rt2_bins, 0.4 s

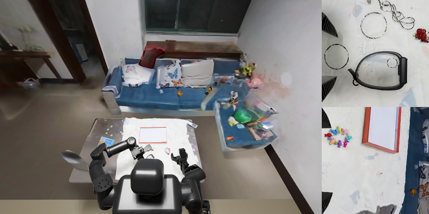R 361 -224 123, 77 14 -62, 17 -99 -1, 94. L 314 116 28, 0 -1 -100, -82 -58 0, 64. Camera -102 -52 1259, 67 -2 -74, -1 -100 2

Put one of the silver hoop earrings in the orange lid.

0 128 128 128 128 128 128 0 127 128 116 128 129 128 82
